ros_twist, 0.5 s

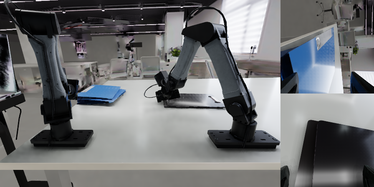R 421 -127 24, 85 -18 -49, -5 -97 25, 88. L 340 424 102, 96 13 -25, 27 -12 96, 62. Camera -408 8 307, 95 5 -30, 4 -100 -3

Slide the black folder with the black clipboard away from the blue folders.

right_twist: {linear: {x: -0.001, y: 0.000, z: 0.000}, angular: {x: -0.01, y: 0.00, z: 0.01}}
right_gripper: {position: 0.089}
left_twist: {linear: {x: -0.010, y: 0.000, z: 0.037}, angular: {x: 0.00, y: 0.00, z: 0.00}}
left_gripper: {position: 0.065}
